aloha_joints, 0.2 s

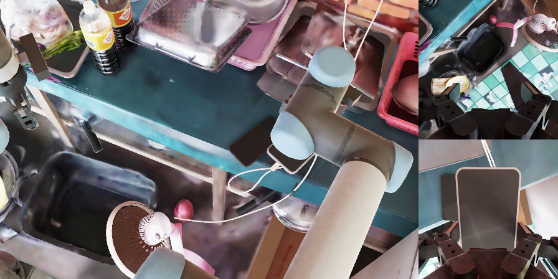R joints -190 -86 104 -108 -90 15, 517 -256 221, -1 0 -100, -41 -91 0, 77. L joints -204 -116 116 -90 -90 17, 333 301 301, -1 1 -100, -66 -75 0, 85. Camera -2 -239 1253, 39 15 -91, 37 -93 0
[-3.562, -2.019, 2.025, -1.565, -1.572, 0.301, 1.00, -3.309, -1.498, 1.812, -1.876, -1.570, 0.258, 0.91]

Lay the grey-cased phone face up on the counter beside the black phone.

[-3.562, -2.019, 2.025, -1.565, -1.572, 0.301, 1.00, -3.286, -1.510, 1.792, -1.854, -1.569, 0.293, 0.44]
